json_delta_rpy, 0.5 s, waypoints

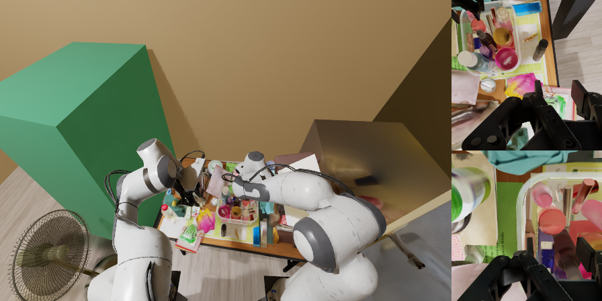R 438 -111 145, 0 2 -100, -100 7 0, 52. L 286 118 352, -9 -43 -90, -98 20 0, 39. Camera -102 -3 1123, 66 2 -75, 5 -100 2

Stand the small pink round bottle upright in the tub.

{"right": {"position": {"x": -6.1, "y": -6.6, "z": 142.8}, "rotation": {"roll": -1.3, "pitch": 0.1, "yaw": -0.8}, "grip": 0.59}, "left": {"position": {"x": -0.1, "y": 0.2, "z": -0.1}}}
